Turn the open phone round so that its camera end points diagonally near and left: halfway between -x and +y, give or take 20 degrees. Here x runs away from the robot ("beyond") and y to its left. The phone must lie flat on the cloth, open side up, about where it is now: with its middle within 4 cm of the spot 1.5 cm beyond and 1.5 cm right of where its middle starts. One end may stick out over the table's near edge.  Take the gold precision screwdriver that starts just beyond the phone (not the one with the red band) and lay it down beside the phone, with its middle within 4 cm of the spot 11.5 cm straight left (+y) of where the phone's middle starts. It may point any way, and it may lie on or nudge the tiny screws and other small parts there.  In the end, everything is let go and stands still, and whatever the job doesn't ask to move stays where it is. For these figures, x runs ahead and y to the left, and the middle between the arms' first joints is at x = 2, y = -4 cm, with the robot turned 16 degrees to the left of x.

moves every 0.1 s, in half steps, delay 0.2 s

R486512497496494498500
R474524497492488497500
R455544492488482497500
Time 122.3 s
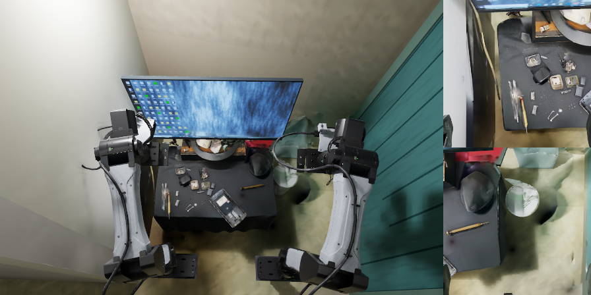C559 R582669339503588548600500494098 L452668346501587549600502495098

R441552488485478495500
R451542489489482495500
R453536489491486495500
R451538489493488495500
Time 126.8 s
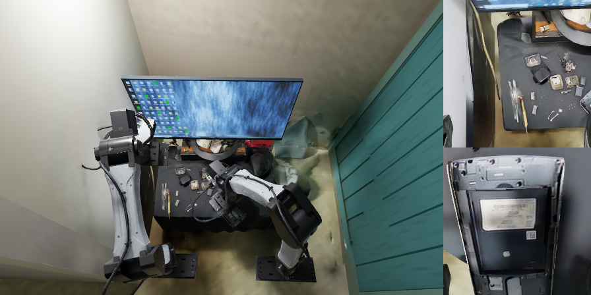C559 R518740329499600500578501563098 L452668346501587549600502495098

hold
hold
hold
hold
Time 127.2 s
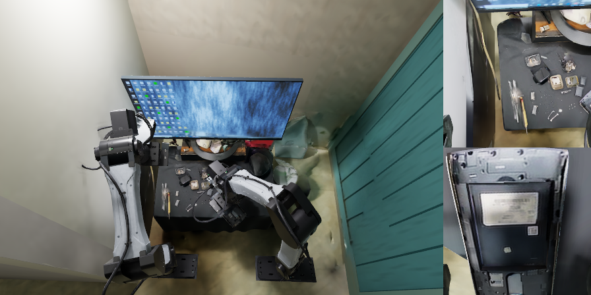C559 R518741329500600499578501563098 L452668346501587549600502495098

R498506498
R498514496
R495524494
R494530497500500502500
R492530505
R491526509505500506500
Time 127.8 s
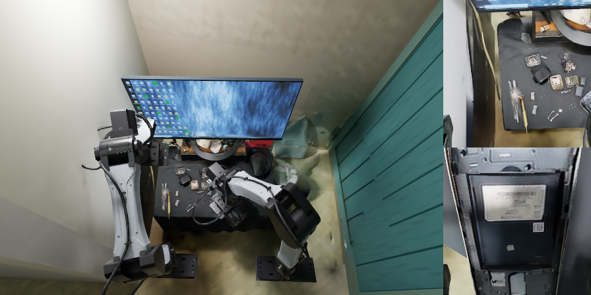C559 R518743327502600497577500564098 L452668346501587549600502495098

R489520511507500505500
R489514511507500505500
R489512511505500506500
R491510511
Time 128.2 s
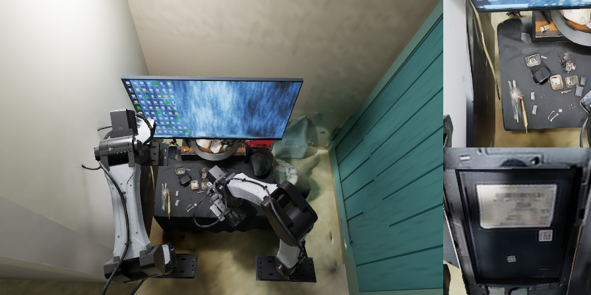C559 R519747326502600497577501564098 L452668346501587549600502495098

R493510509
R493510509
R493510509
R493512509
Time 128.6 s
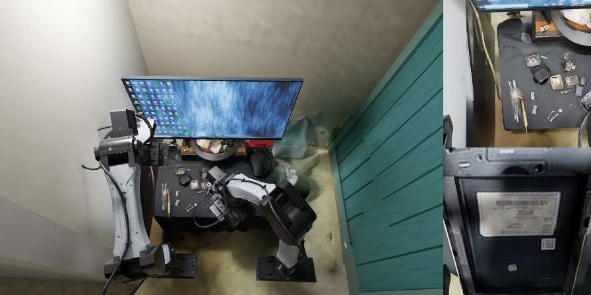C559 R518748326502600497576501565098 L452668346501587549600502495098

R495514509
R495514509
R495514507502500502468
R497514506502500502468
R497514506502502502482
R497510506502502502489
R496510504502502502489
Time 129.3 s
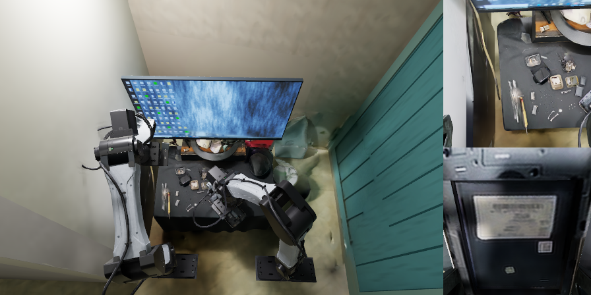C559 R518748327501600498576501565078 L452668346501587549600502495098

R497510506502502502489
R497504506
R496496504
R496472504
R496448504
R497448506
R493452511504502504490
R491462513507502505490
R491470511507502505490
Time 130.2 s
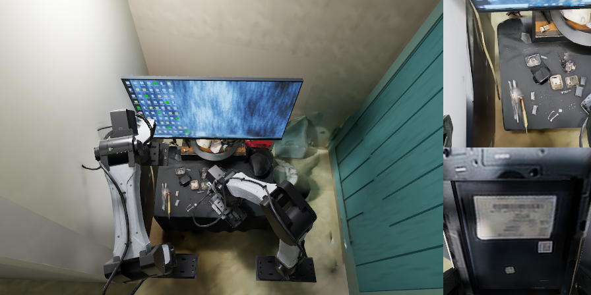C559 R519746326503600495576501565078 L452668346501587549600502495098

R489470513509502507490
R487472515509502507490
R487474515509502507490
R491482511507500505490
